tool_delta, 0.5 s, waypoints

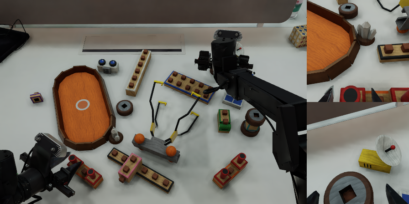R 211 623 661, 18 47 87, 98 0 -20, 74. L -217 641 310, 51 50 70, 81 -1 -58, 41. Camera 698, -1 79 61, 100 2 0

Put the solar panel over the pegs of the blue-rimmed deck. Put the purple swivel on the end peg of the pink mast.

R493506449497497503494 L511487453503496495515
